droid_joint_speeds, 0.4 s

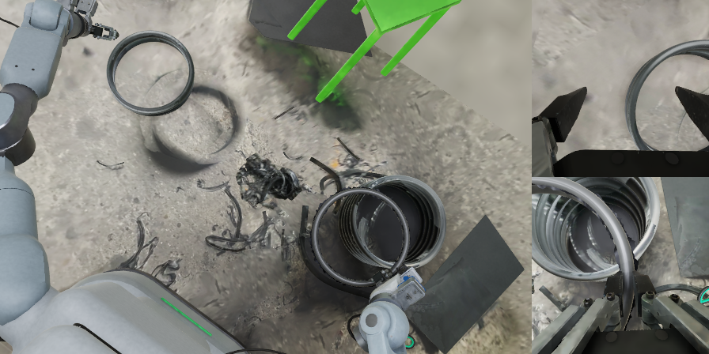R joints -35 16 -31 109 113 -19 45, 428 -363 237, 41 -5 -91, -24 -97 -6, 12. L joints 12 -41 36 -17 -70 41 22, 536 680 147, 34 7 -94, 33 -94 5, 93. Camera 292 -72 1563, 12 8 -99, 57 -82 0

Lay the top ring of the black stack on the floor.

[-0.23, -0.05, -0.17, 0.45, -0.27, 0.29, 0.08, 1.00, -0.06, -0.04, 0.05, 0.12, 0.04, 0.00, 0.09, 0.00]
